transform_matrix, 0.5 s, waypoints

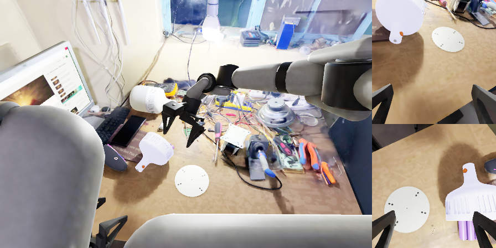R 437 93 170, -53 38 -76, 58 81 -1, 89. L 227 249 137, 66 -57 -49, -55 -81 21, 90. Base. Camera 64 61 617, 70 1 -72, 1 -100 0
right matrix: -0.615 0.583 -0.531 0.437 0.445 0.813 0.376 0.093 0.651 -0.005 -0.759 0.170; gripper: 0.089
left matrix: 0.514 -0.548 0.660 0.227 -0.128 -0.810 -0.572 0.249 0.848 0.210 -0.486 0.137; gripper: 0.090
base: 0.000 0.000 0.000

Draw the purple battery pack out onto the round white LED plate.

left matrix: 0.514 -0.548 0.660 0.227 -0.128 -0.810 -0.573 0.248 0.848 0.210 -0.487 0.137; gripper: 0.089
base: 0.025 0.002 -0.002
